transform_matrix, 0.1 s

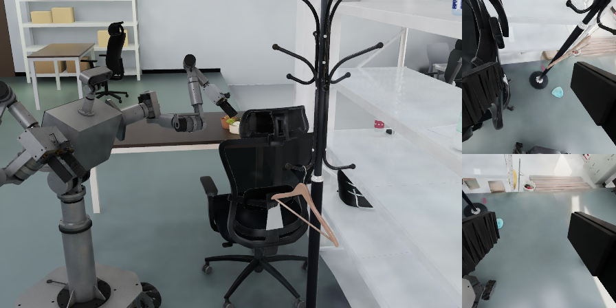R 517 -525 1219, 73 -3 -68, 18 -95 24, 72. L 625 423 1169, 72 2 -70, 24 -95 21, 72. Base. Camera 1402 -1521 1739, -35 87 -34, 93 37 0
right matrix: 0.656 0.182 0.733 0.517 0.302 -0.953 -0.034 -0.525 0.692 0.243 -0.680 1.219; gripper: 0.072
left matrix: 0.657 0.239 0.715 0.625 0.319 -0.947 0.023 0.423 0.683 0.213 -0.699 1.169; gripper: 0.072
base: 0.000 0.000 0.000

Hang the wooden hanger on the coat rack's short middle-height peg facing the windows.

right matrix: 0.656 0.182 0.733 0.517 0.303 -0.952 -0.034 -0.525 0.692 0.244 -0.680 1.219
left matrix: 0.657 0.238 0.715 0.625 0.319 -0.947 0.021 0.423 0.683 0.214 -0.698 1.169
base: 0.007 -0.007 0.000
